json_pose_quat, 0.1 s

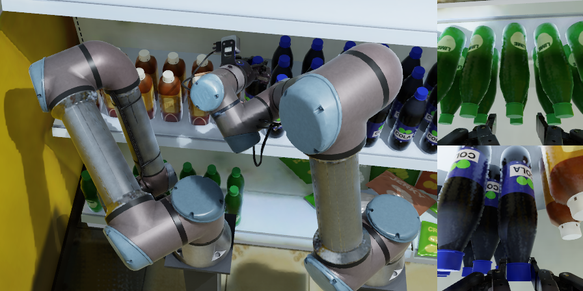R 447 111 720, 81 -34 -48, 39 92 -1, 32. L 285 408 252, 84 -7 -55, 8 100 -1, 54. Camera -579 100 1792, 57 6 -82, 11 -99 0
{"right": {"position": [0.447, 0.111, 0.720], "rotation": [0.502, 0.168, 0.842, -0.104], "gripper": 0.032}, "left": {"position": [0.285, 0.408, 0.252], "rotation": [0.476, 0.031, 0.878, -0.021], "gripper": 0.054}}

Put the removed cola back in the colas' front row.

{"right": {"position": [0.424, 0.116, 0.724], "rotation": [0.505, 0.139, 0.847, -0.086], "gripper": 0.000}, "left": {"position": [0.285, 0.408, 0.253], "rotation": [0.476, 0.031, 0.879, -0.020]}}
